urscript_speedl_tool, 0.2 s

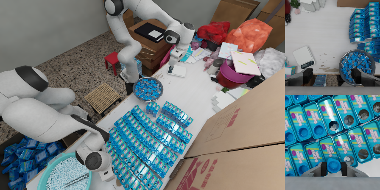R -215 850 12, 0 100 0, 45 0 -90, 29. L 270 616 682, -2 100 -1, -66 -2 -75, 78. Camera 957, 0 85 53, 100 0 0

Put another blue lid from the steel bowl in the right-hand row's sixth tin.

speedl(in_tool([0.000, 0.000, 0.002, 0.00, 0.00, 0.00]), a=5) # right
rq_move(163) # right
speedl(in_tool([0.000, 0.000, 0.000, 0.00, 0.00, 0.00]), a=5) # left
rq_move(0) # left
